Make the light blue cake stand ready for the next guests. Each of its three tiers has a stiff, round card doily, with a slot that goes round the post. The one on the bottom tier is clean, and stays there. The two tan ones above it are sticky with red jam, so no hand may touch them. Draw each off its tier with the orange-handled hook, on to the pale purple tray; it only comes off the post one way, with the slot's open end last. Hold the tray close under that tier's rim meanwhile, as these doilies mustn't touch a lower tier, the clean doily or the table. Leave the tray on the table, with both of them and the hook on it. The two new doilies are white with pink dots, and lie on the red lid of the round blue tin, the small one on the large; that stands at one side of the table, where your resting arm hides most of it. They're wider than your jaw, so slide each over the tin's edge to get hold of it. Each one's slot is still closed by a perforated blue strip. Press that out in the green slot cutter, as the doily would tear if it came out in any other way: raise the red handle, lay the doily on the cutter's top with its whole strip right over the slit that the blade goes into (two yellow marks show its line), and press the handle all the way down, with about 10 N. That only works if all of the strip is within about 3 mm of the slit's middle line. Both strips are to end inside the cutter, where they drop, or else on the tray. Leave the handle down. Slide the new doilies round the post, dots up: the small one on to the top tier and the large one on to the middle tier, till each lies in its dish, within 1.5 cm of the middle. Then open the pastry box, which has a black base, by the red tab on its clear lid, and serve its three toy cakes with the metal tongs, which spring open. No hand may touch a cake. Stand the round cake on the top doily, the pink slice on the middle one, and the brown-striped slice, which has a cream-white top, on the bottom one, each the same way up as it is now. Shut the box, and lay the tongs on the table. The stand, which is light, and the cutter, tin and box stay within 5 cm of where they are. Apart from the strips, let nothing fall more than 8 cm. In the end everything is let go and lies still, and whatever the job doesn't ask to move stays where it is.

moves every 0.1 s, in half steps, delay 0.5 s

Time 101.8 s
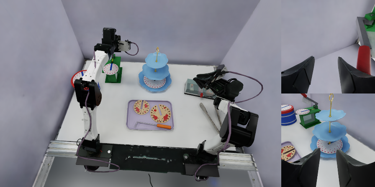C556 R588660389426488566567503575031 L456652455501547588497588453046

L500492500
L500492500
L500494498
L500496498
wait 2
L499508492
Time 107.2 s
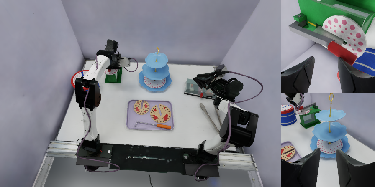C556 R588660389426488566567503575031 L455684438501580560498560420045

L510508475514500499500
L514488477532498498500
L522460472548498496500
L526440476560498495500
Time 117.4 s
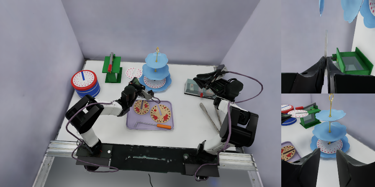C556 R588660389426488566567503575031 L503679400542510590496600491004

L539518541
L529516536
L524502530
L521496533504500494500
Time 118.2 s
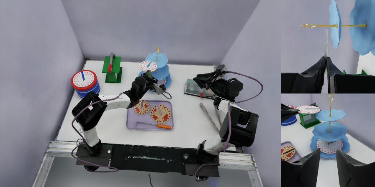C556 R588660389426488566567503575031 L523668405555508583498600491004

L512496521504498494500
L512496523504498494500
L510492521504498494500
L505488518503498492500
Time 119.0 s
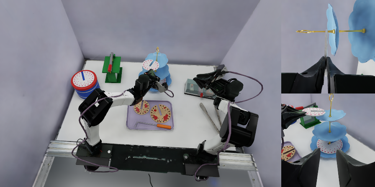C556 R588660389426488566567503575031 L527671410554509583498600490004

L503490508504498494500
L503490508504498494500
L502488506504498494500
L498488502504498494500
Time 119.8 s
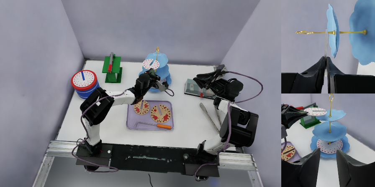C556 R588660389426488566567503575031 L527671412554508583499600491004

hold
hold
L504502498500508500500
L508502497500516500500
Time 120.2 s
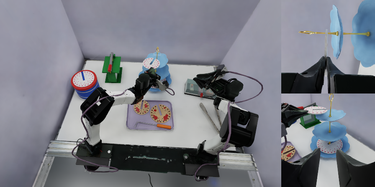C556 R588660389426488566567503575031 L528670412555506584501600492004

L506506498498518500500
L502510498498518502500
L504512502494514504500
L508514505492512505500
L513514513492508507500
L519512519490506507500
L522514522489506509500
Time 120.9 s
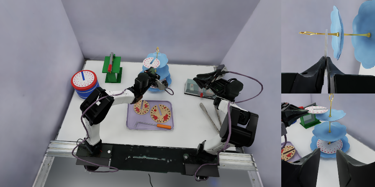C556 R588660389426488566567503575031 L527669413558505581502600492004

L522520522487506511500
L520524523487504511500
L520526525487504511500
L520528525485504511500
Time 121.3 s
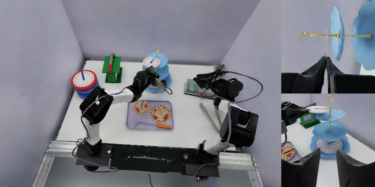C556 R588660389426488566567503575031 L528668415560505580502600492004

L518530525483504513500
L518528521483504513500
L518528519483506513500
L517530517483506513500
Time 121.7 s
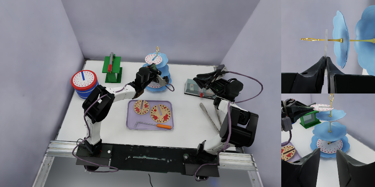C556 R588660389426488566567503575031 L531667419560507579501600490004

L515532515483506511500
L511532511485504511500
L511530509487504509500
L511526509489504509500
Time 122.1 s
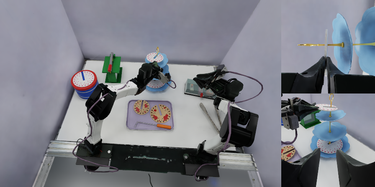C556 R588660389426488566567503575031 L533666423560511579498599487004

L511524507489504507500
L508526505489504507500
L508530503489504507500
L506530502490504507500
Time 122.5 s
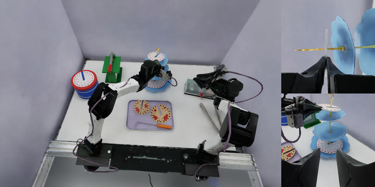C556 R588660389426488566567503575031 L535667426560516579496599484004

L504528500490504507500
L504526498492504507500
L502522498492504507500
L502520498492504505500
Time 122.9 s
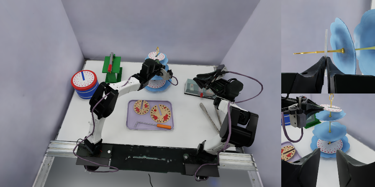C556 R588660389426488566567503575031 L536667428560518578495598482004

L502520498492504505500
L502516498494504504500
L502512498
L502506498
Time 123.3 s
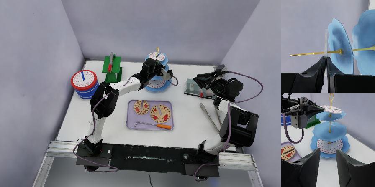C556 R588660389426488566567503575031 L537668428560519578494598480004

hold
hold
hold
hold
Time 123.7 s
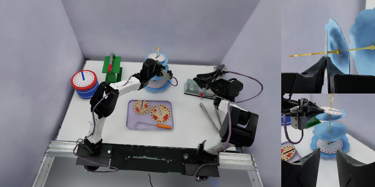C556 R588660389426488566567503575031 L537670428560522577492597478004

L500498500502500500523
L500498500502500500523
L500496500502500500517
hold
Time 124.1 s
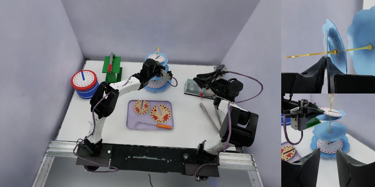C556 R588660389426488566567503575031 L537671428561523576492597477004

hold
hold
hold
L498514498492500507500
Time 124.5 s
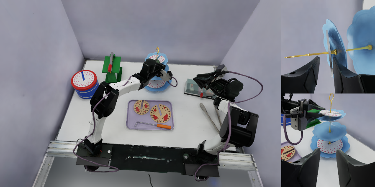C556 R588660389426488566567503575031 L537671428561523576492597477026

L496532494483500515500
L491540491470500524500
L489548487460500533500
L487548483455500538500
L482554479451500540500
L480556477449500540500
L480556475449500540500
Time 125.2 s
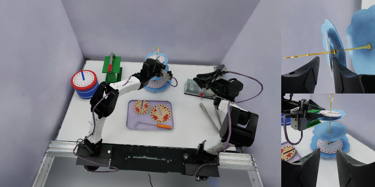C556 R588660389426488566567503575031 L537672428560526575490596475026

L482544477456500533500
L482532477462498529500
L480524473471498520500
L478516472479498514500
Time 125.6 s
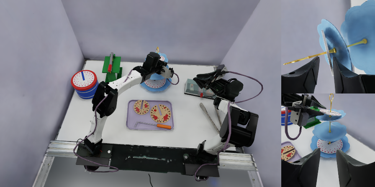C556 R588660389426488566567503575031 L537670428556543571479590462026

L473512462483498509500
L473496462488498505500
L475462460500498496500
L475432456509498489500
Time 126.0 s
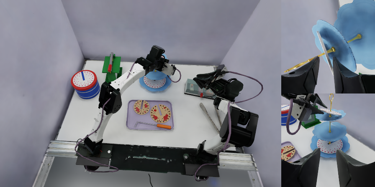C556 R588660389426488566567503575031 L538669428551557564469582451026

L466410444519498481500
L459394443528496474500
L438422449526492478500
L427446464523488482500
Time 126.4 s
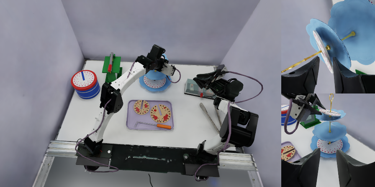C556 R588660389426488566567503575031 L536672426547564561465577446026

L426472478517484489500
L419494486513482493500
L407502493510480495500
L399504492510480495500
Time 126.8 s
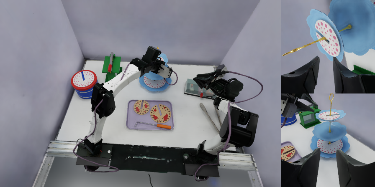C556 R588660389426488566567503575031 L530665419550559564468581450026

L421490492510484495500
L423488490512484495500
L423492488512484497500
L407506485510482497500
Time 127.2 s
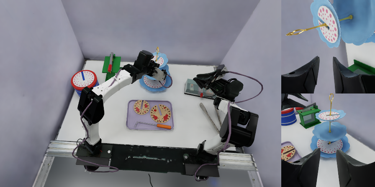C556 R588660389426488566567503575031 L519665414549553570474585454026

L421502490508486499500
L421498492512484497500
L423500492514484497500
L409512487514482499500
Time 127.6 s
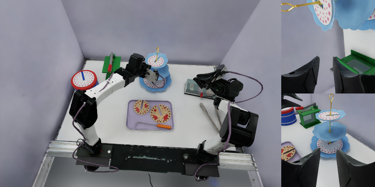C556 R588660389426488566567503575031 L508666414544550574478586455026

L425506490512484499500
L427506494514484499500
L429512493516482497500
L419528492516478497500
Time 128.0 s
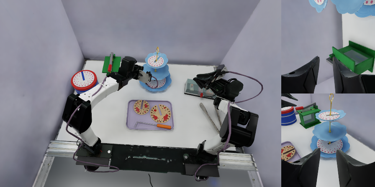C556 R588660389426488566567503575031 L495669413539548579483588455026

L415540493516476497500
L421540494518476497500
L429538493520478496500
L431538493520478496500
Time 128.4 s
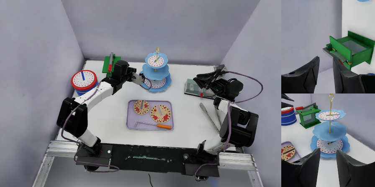C556 R588660389426488566567503575031 L485671413533545583486589457026

L431540495520476496500
L431548495518476499500
L450538496512482499500
L456550499506482502500
